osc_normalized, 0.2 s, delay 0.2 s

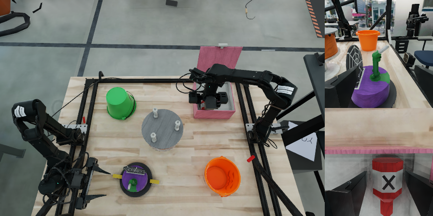R 158 -206 93, -14 1 -99, 4 100 0, 49. L -220 246 157, -10 -99 -9, -99 10 0, 74. Camera -254 5 919, 44 1 -90, -1 -100 -2

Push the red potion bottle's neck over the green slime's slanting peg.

[0.002, 0.008, 0.004, 0.009, -0.007, 0.007, 1.00, 0.000, 0.000, 0.000, 0.000, 0.000, 0.000, -0.87]
